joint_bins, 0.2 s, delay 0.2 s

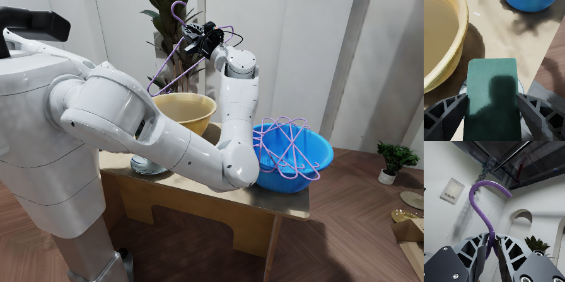R joints -56 -49 80 -100 56 1 46, 480 -106 556, 31 85 42, 83 -45 31, 13. L joints -21 -41 33 -121 -107 37 17, 390 44 186, 29 -40 -87, -81 -59 -1, 58. Camera -286 -516 637, 79 33 -51, 38 -92 0

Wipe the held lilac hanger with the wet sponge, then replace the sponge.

128 128 129 128 128 125 132 0 128 131 123 127 126 132 130 55
